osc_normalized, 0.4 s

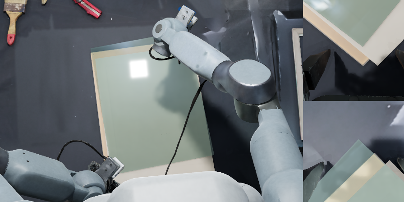R 583 -131 11, 27 -21 -94, -62 -79 0, 101. L 134 152 16, 12 -13 -98, -73 -69 0, 90. Camera 104 22 1459, 18 -2 -98, -9 -100 0

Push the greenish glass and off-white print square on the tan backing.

[0.000, 0.000, 0.000, 0.000, 0.000, 0.000, -1.00, -0.022, -0.004, -0.005, 0.001, 0.006, -0.007, -0.78]
